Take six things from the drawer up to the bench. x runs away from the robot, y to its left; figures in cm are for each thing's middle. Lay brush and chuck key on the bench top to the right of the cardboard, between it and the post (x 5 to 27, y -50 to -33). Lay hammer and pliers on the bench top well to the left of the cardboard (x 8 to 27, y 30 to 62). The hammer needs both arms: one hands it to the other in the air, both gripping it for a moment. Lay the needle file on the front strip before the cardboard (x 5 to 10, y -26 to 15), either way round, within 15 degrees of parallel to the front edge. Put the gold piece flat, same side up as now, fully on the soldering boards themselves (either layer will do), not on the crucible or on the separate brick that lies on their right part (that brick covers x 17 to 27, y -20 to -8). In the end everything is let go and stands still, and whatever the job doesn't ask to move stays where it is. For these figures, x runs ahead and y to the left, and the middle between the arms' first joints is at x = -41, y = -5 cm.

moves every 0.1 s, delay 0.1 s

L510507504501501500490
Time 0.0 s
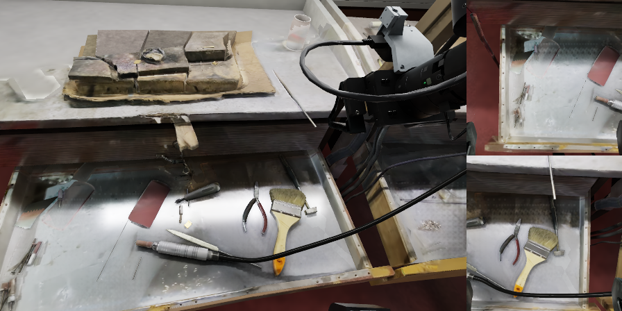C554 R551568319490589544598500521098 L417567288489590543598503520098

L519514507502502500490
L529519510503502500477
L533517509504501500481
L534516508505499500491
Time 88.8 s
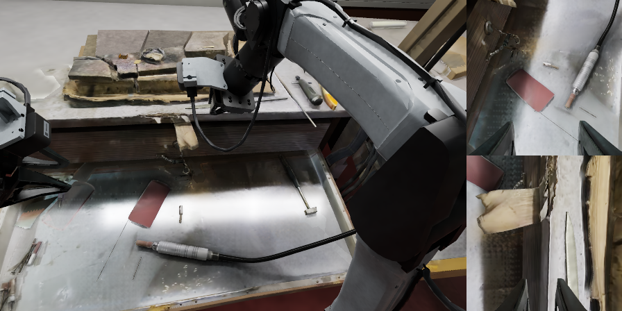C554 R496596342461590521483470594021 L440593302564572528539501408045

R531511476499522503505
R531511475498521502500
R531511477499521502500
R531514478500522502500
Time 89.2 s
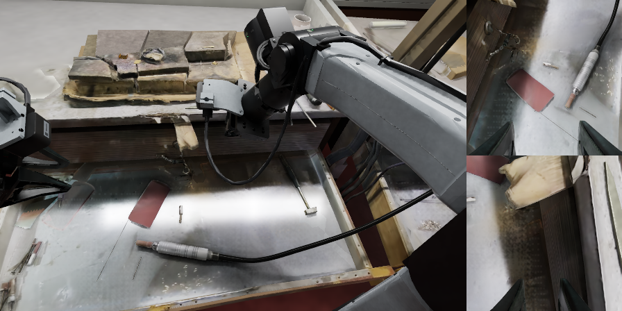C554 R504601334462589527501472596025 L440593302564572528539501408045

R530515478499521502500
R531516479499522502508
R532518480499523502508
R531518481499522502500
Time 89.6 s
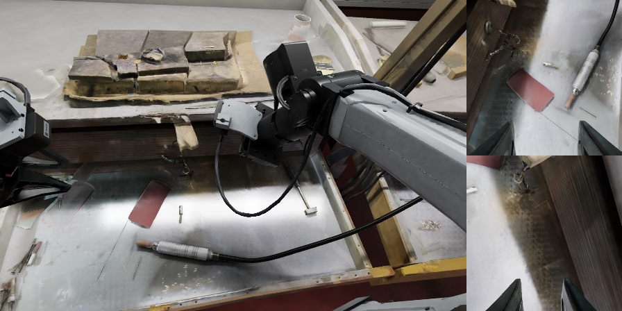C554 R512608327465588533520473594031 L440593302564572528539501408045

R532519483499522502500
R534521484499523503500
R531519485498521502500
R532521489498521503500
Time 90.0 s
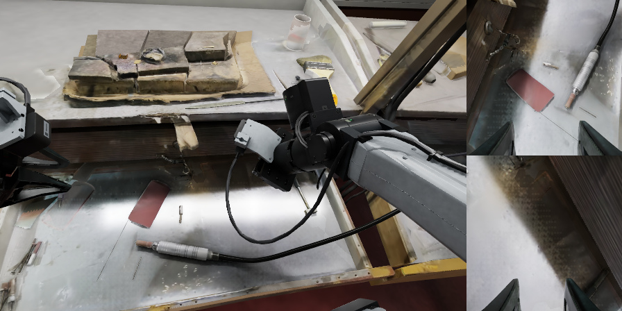C554 R521615322470588538539475589033 L440593302564572528539501408045

R533522494498522504500
R531522495497520503500
R529522499496519504500
R529523504497519505500
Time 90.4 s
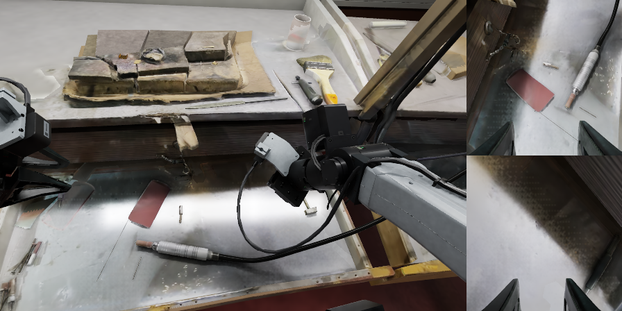C554 R531623320474588541557479580033 L440593302564572528539501408045

R528524504496518505500
R527530501494518506500
R527532501494518507500
R524528499494517506500
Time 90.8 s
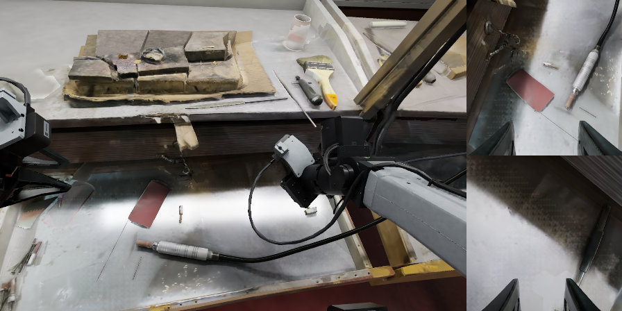C554 R541629324479587545572483568033 L440593302564572528539501408045

R524529498494517507500
R524527499496517507500
R524527498496516507500
R513519495496511505500
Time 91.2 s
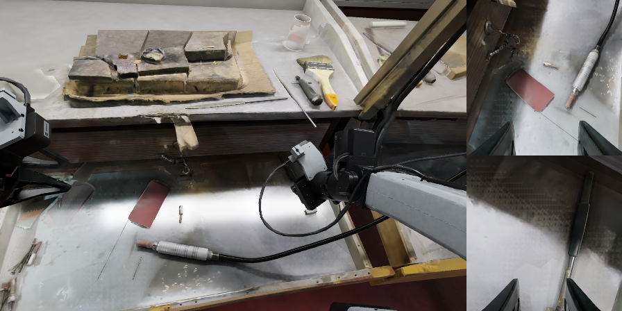C554 R551637326482587546583489554033 L440593302564572528539501408045

R510516496497510505500
R509514498498509505500
R511516497497509504500
R508515496497508504500
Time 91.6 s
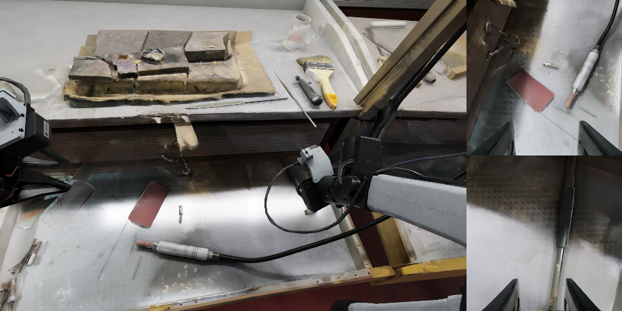C554 R555642327483587547588492546033 L440593302564572528539501408045

R507512496497507504500
R506511496497507504500
R505510497498506503500
R505510497498506503500
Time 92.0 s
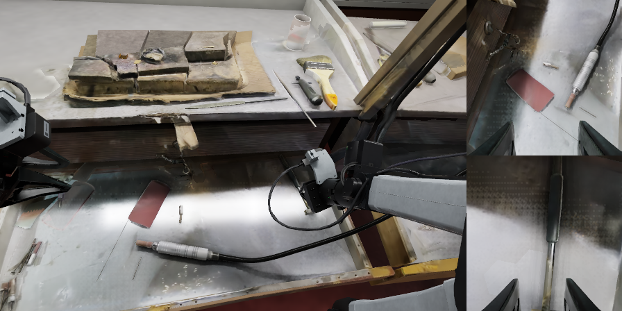C554 R558644328483587547591495541033 L440593302564572528539501408045

R505510496498506503500
R503509495498505503500
R500507494498503502500
R499505494498503502500
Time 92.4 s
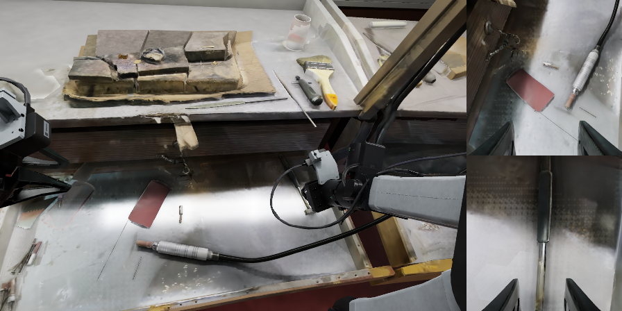C554 R560646329484586548593496537033 L440593302564572528539501408045

R499504495498502501500
R499504495498502501500
R499504495498502501500
R499504495
R500503497
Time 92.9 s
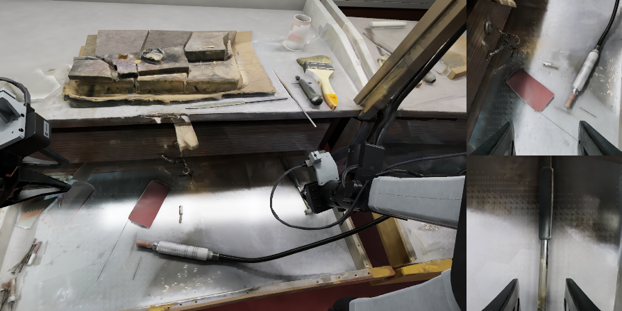C554 R560647328484587547593498536033 L440593302564572528539501408045

hold
hold
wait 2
R501509500
R502517500
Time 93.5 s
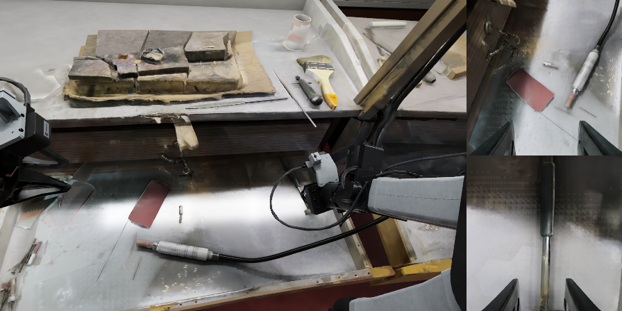C554 R560647328484587547593498535033 L440593302564572528539501408045

R502522497
R502521496498501500500
R502515498
R502511499
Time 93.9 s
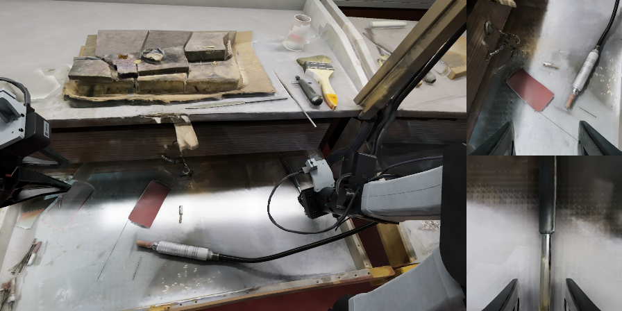C554 R560654327484587547594499535033 L440593302564572528539501408045

R502507500
R502506500
R502504500
R502504500
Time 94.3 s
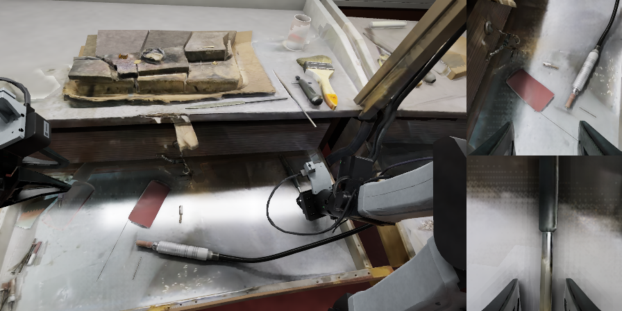C554 R560656327484587547594499535033 L440593302564572528539501408045

R502504499
R502504498
R502504497
R502504497
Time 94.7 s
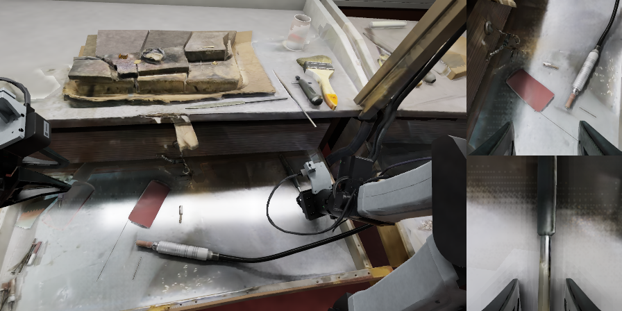C554 R560656328484586548594498535033 L440593302564572528539501408045

R502504497499501499468
R502504497499501499468
R503503497498501499489
R502503496498501499494
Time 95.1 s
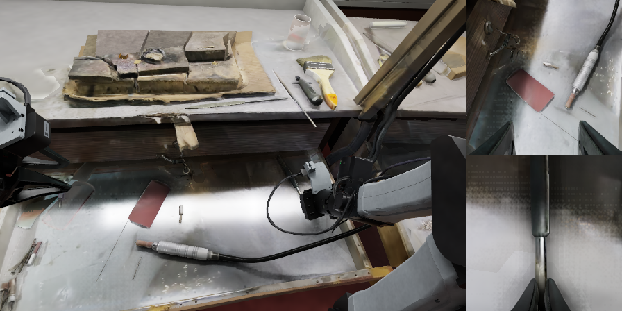C554 R559656328483586548594499535008 L440593302564572528539501408045

R502503496498500499494
R502503496498500499494
R506498493498497499494
R510493490497494498494
R510485486497489497494
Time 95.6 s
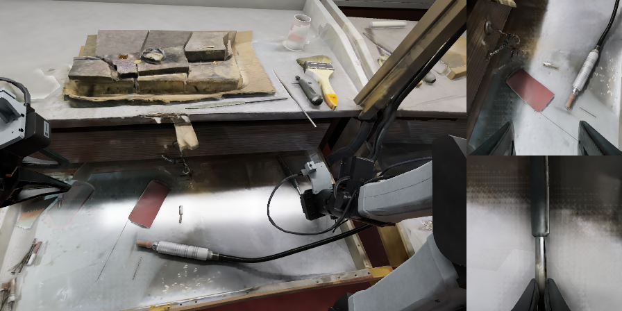C554 R560656327482586547593500536008 L440593302564572528539501408045

R506478485498483496494
R493472489502477495494
R483467495506473496494
R479468505509475497494
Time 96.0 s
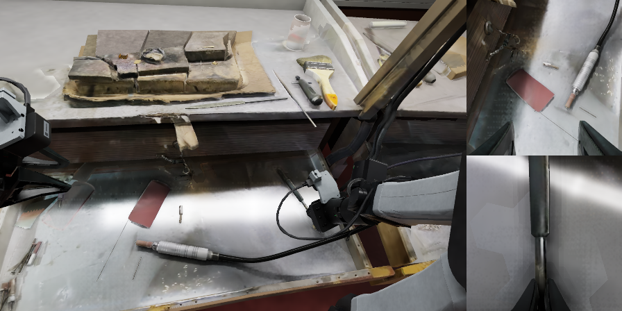C554 R561655316479592532589505546007 L440593302564572528539501408045

R479469514511479498494
R481471519512483500494
R483472520512487501494
R485472522512489501494
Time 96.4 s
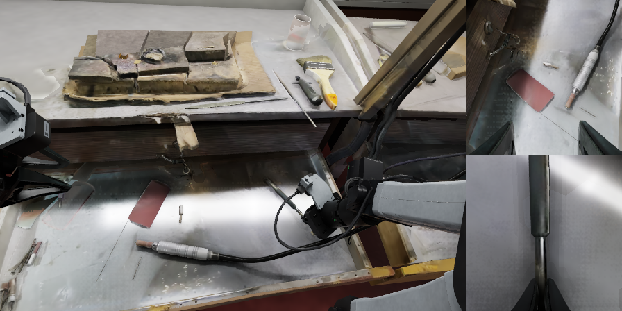C554 R556652311476593526580504560007 L440593302564572528539501408045

R485473521512490502494
R485473521511490502494
R485473521511491502494
R486474521511491502494
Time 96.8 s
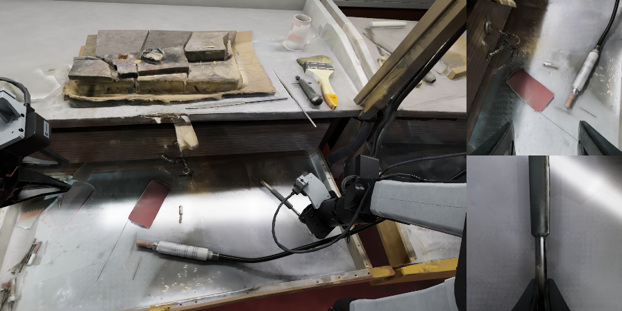C554 R554651310475594524576504565007 L440593302564572528539501408045

R489475522512493502494
R491476522512494503494
R492477522511495503494
R492478521511495503494
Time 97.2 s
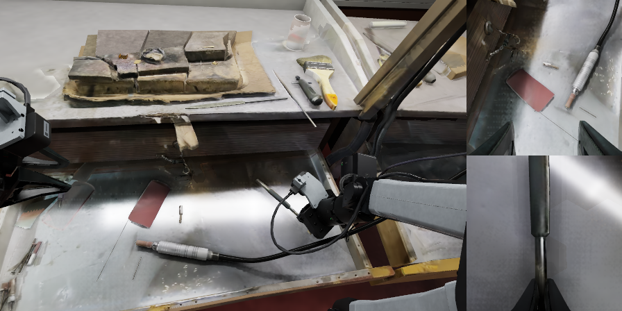C554 R553650310474594524574504567007 L440593302564572528539501408045

R492477521511495503494
R491478521511495503494
R492481518509496503494
R494489510505497502494
R497495505503498501494
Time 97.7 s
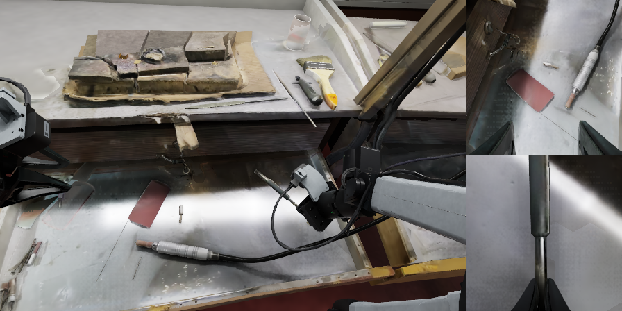C554 R551646315472591530572500569007 L440593302564572528539501408045

R498497502
R500498502
R500499501
hold
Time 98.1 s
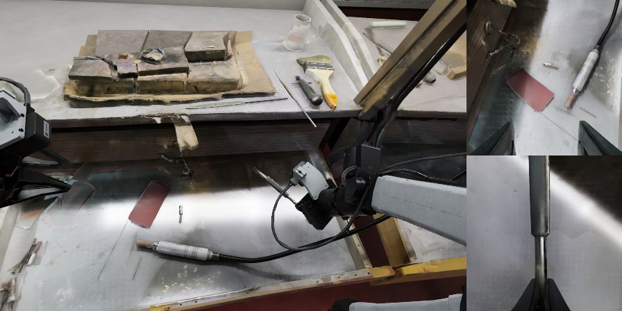C554 R550645315470590531571499570007 L440593302564572528539501408045

hold
R491496499500496500494 L504501500
R482492497500492500494 L508501501501502499500
R471486494499487500494 L512502499
R466483493499484500494 L516503499500503498500
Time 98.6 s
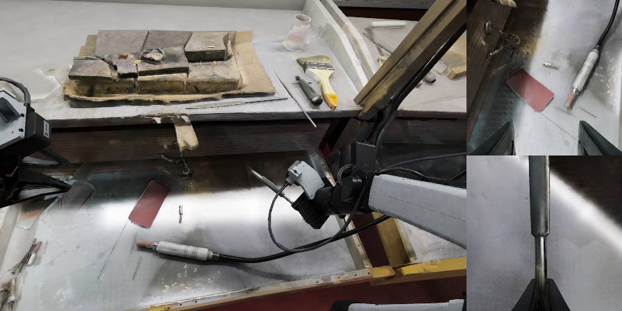C554 R546643315469590529567499575007 L440593302564572528539501408045

R472485495500486500494 L517502499500503498500
R472484495500486500494 L518500499500503498500
R469482492500485500494 L519500499500504498500
R473484494500486500494 L518500498500503498500
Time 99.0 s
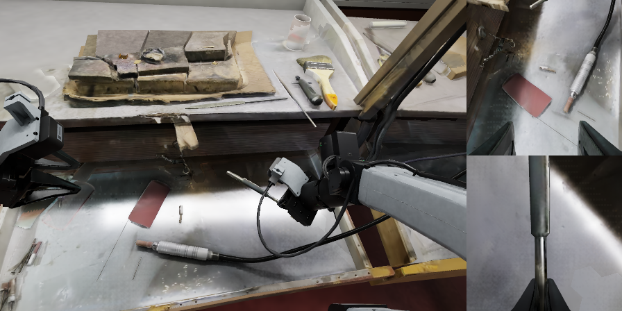C554 R536637312464590523552499585007 L444594302565572525535501406045

R473482494500486501494 L519501499501503498500
R471481493500485501494 L521502498501503498500
R473483493500486501494 L519501498500503497500
R472481494501485502494 L520502497499503497500
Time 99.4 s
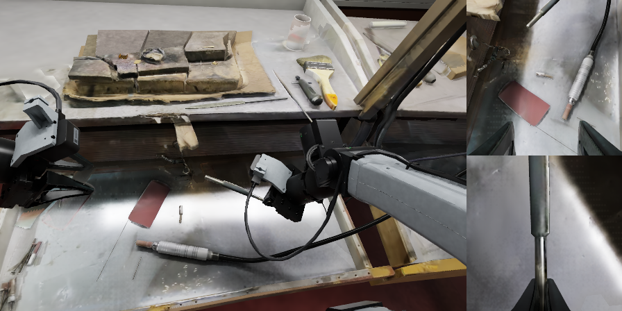C554 R526631310460590517537499593007 L449595302566572523532502405045

R470480493500484501494 L521503498500504497500
R474482493500486501494 L520503498500503497500
R472483494499486502494 L521504498500503497500
R470485492498484501494 L522504498500503497500
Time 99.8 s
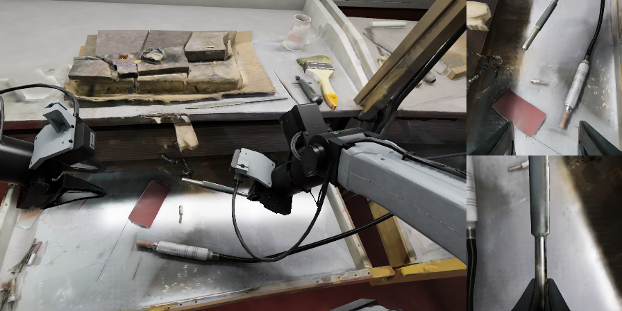C554 R516623308456589512520497598007 L453596303567571521528502404045

R473489493498486501494 L520504497499503497500
R471491493497485502494 L520505497499503497500
R470491492496484501494 L521507497500503498500
R472493494497486501494 L520507497499503498500
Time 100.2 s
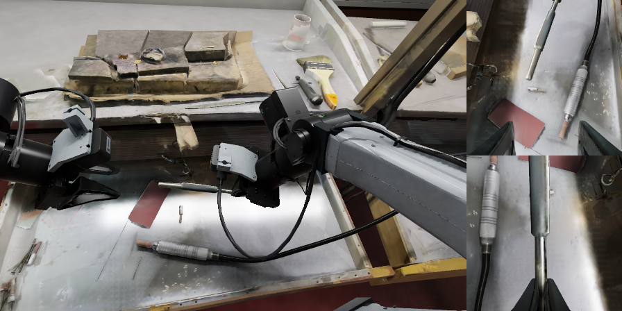C554 R506617306453588505504497600007 L459599303569570519525502403045

R470493494497485502494 L520508496499502497500
R470494493496485501494 L518510497499502497500
R470496494496486501494 L518510496498502497500
R482500496497491501494 L518512496498502498500
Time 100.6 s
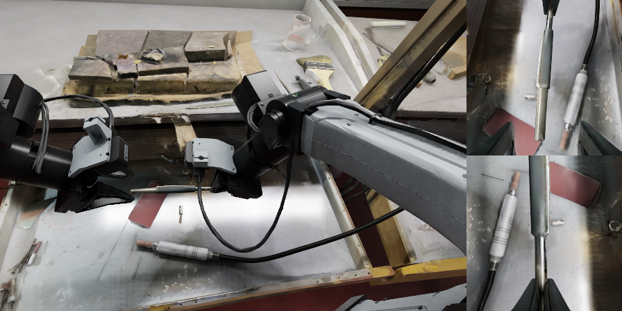C554 R496612305451587497487496599007 L463602303570570517522503402045

R493505497497496500494 L518514497
R500508497496498499494 L516515496498501498500
R500508497496499498494 L514513496497500498500
R500508498496499498494 L511510496497500498500
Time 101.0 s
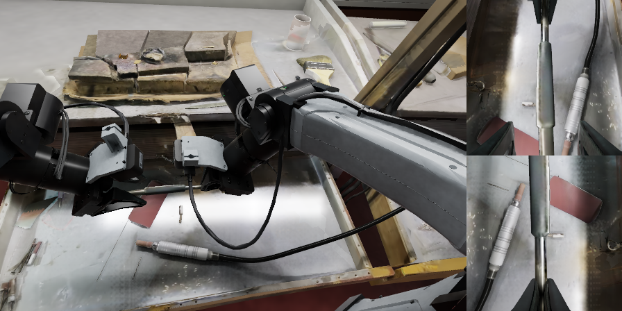C554 R493610305450586495482495598007 L467606303570569517520503402045

R500508498496500498494 L510509496497500498500
R500507498497500498494 L509509496
R501504499 L510510496
R501502499 L510511496
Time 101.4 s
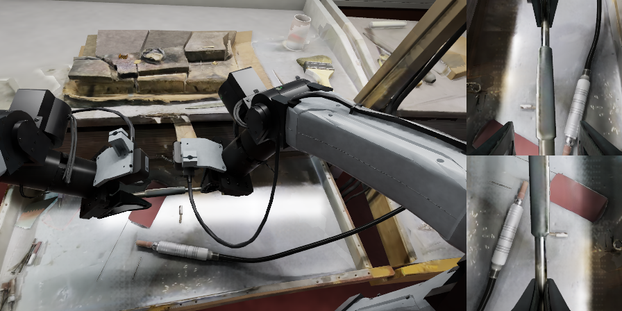C554 R493612304451587492481498598007 L469609303570569517520503402045

L509510496
L507508496
L506506496
L505505496
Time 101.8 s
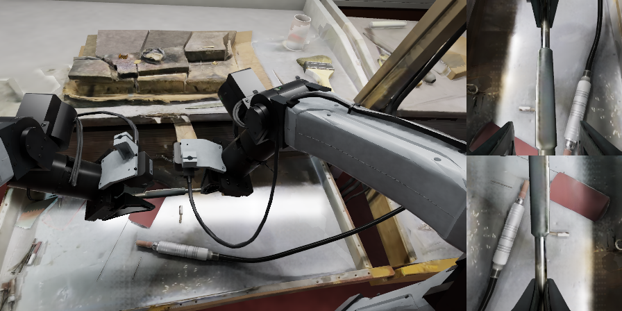C554 R493612304451587492481499598007 L470610303571569517521503402045

L505505496
L505505497
L505505497
L504504497
L503503498
L502502499
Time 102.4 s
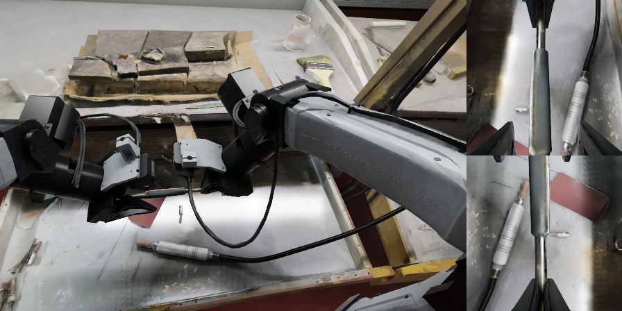C554 R493612304451587492481499598007 L471611303571569516520502402045

L501502500
hold
hold
hold
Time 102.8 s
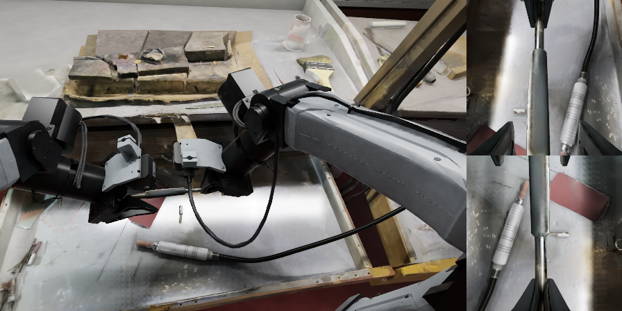C554 R493612304451587492481499598007 L471611303571568515520500402045

hold
L500500500501501500460
L500500500501501500460
L500500500501500500478
L500500499500500500487
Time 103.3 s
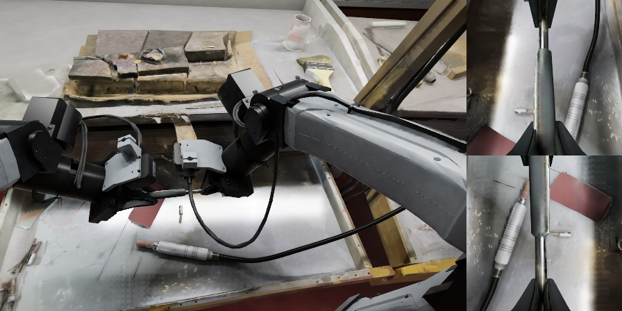C554 R493612304451587491480500598007 L471612303571568515520501402013

L500500499500500500488
L500499499500501500488
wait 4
R500500501500500500539
R499500501500500500539
R500500500500500500524
R500502499 L500498501
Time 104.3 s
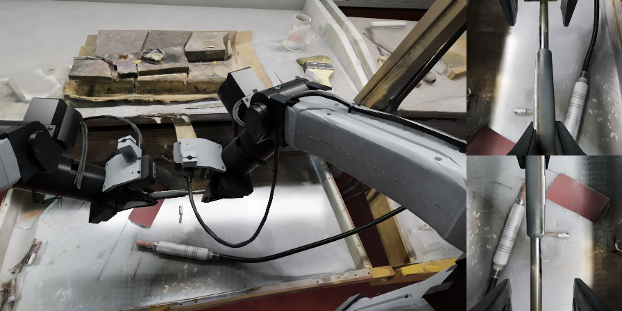C554 R493612304451587491480499598044 L471612303571568515519501402013

R501502499 L500498501
R501502499 L500498501
R503488499 L500498501
R504473499 L500498501
R508461501 L495497501500498500490
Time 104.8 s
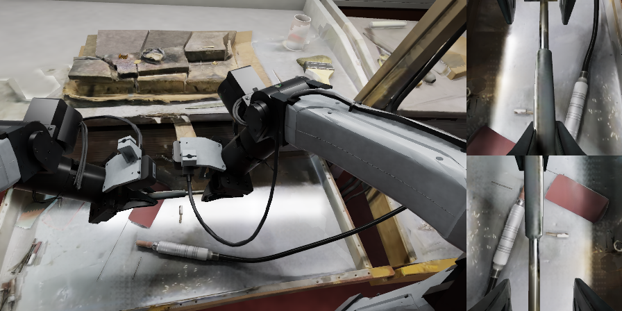C554 R493610304451587491480499598045 L471612303571568515519501402013

R511457502 L490495501500496500490
R516457502 L486494502501495500490
R512466502503498503500 L486493503502495500490
R516467501504498503500 L481490503503493500490
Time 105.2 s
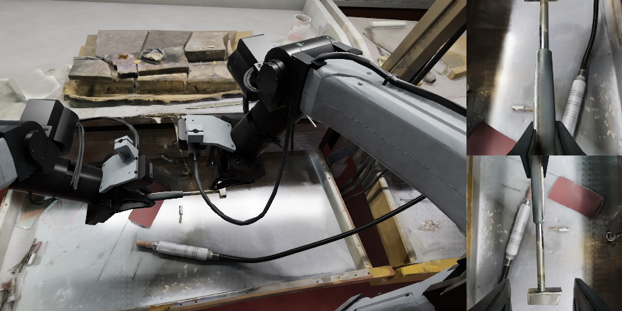C554 R496598305453587490483502598045 L470612302571569515521499402013

R521464497503498503500 L477486503503491500490
R526459497504497503500 L472483503504489501490
R519465498505497504500 L478484503504491501490
R509477498505496504500 L473482504504488501490
